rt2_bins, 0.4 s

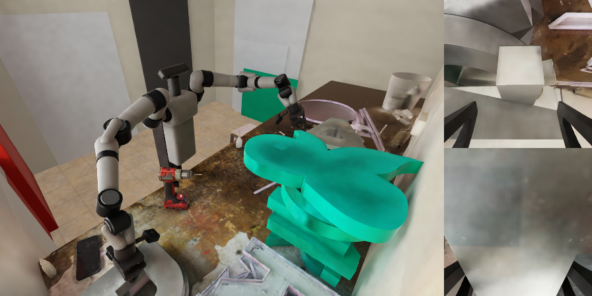R 354 -639 102, -5 -18 -98, 99 -11 -3, 70. L 590 263 285, 54 20 -82, -36 93 0, 78. Camera 793 -752 804, -47 68 -56, 83 56 0

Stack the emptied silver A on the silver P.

0 127 128 128 127 131 126 173 128 125 123 128 128 130 34
